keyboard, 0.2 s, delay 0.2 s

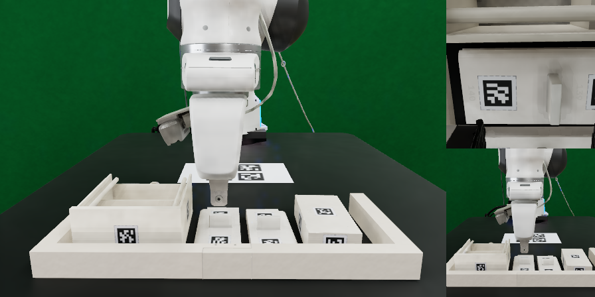R -4 141 411, -1 100 -2, 2 2 100, 49. Camera 214, 0 23 97, 100 0 0

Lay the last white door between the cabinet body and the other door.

> r11 w9 z30
